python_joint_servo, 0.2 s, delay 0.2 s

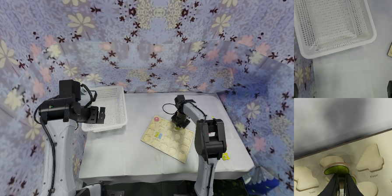R joints 8 123 93 -58 4 51, 414 -181 45, 6 -6 -100, -68 -73 0, 9. L joints 13 76 99 -84 7 11, 274 275 326, 49 0 -87, 1 -100 1, 98. Camera -54 32 845, 66 1 -75, 5 -100 3
right.servo_j([0.147, 2.139, 1.625, -1.008, 0.070, 0.894])
right.gripper.move(0.009)
left.servo_j([0.234, 1.335, 1.725, -1.460, 0.115, 0.185])
left.gripper.move(0.098)

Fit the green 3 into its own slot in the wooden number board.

right.servo_j([0.161, 2.135, 1.598, -0.956, 0.086, 0.911])
right.gripper.move(0.000)
